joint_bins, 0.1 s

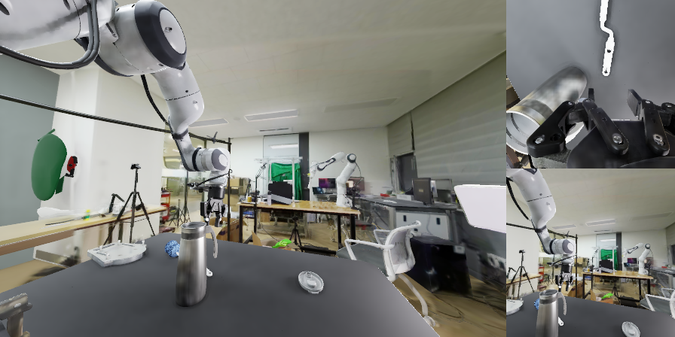R joints 10 36 0 -99 2 123 109, 606 108 190, -20 -1 -98, 96 -20 -19, 52. Camera 78 -322 382, 91 41 8, 41 -91 1

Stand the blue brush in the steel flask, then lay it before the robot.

129 130 128 128 128 131 130 150
